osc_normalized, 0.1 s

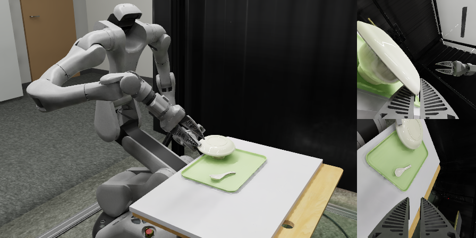R 346 -172 221, 54 49 -68, 51 46 73, 27. L 205 79 67, 74 -63 23, -56 -40 73, 10. Base. Camera 982 -1216 750, -54 77 -34, 82 57 0

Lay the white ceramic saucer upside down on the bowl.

[0.000, 0.000, 0.000, 0.000, 0.000, 0.000, 0.54, 0.000, 0.000, 0.000, -0.009, -0.002, -0.001, 0.62, 0.000, 0.000, 0.000]
